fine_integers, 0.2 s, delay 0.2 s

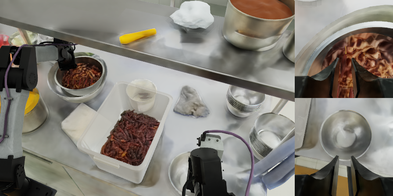R 222 -202 207, 71 16 -68, 21 -98 0, 21. L 570 506 85, 55 37 -75, 56 -83 0, 22. Camera -61 -153 872, 58 23 -78, 37 -93 0
22172,-20215,20714,-27892,-2975,-12070,2143,56966,50634,8501,-26378,-8074,-10004,2173

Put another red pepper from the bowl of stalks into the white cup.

22165,-20210,20707,-27893,-2987,-12047,2237,56646,50576,7742,-26413,-8128,-9819,2001
